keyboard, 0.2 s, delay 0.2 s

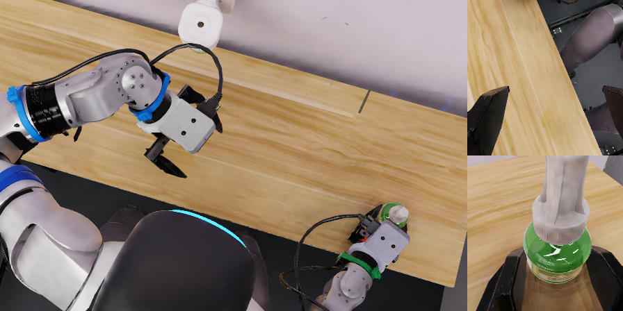R 271 1073 82, 55 43 71, 79 1 -62, 46. L -49 871 164, 51 76 -40, -61 -1 -79, 79. Camera 1091, 0 98 18, 100 0 0

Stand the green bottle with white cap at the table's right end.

R> f3 x44
